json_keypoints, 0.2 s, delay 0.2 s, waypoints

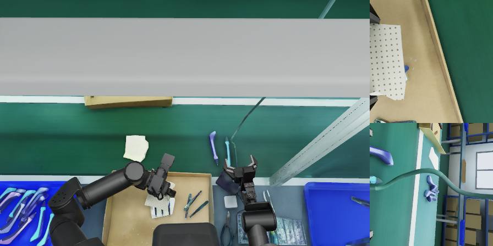R 462 -233 125, 95 13 -27, 14 -99 2, 107. L 313 106 80, 1 0 -100, -35 -94 0, 92. Camera 67 -5 1356, 41 1 -91, 1 -100 0
{"right": {"points": [347.8, -248.8, 157.1, 453.0, -170.2, 123.3, 471.3, -295.5, 126.0]}, "left": {"points": [311.5, 106.7, 200.3, 293.5, 54.0, 80.3, 332.4, 158.7, 80.4]}}

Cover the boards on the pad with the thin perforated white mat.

{"left": {"points": [287.5, 108.9, 173.3, 284.6, 60.0, 53.2, 290.5, 157.9, 53.3]}}
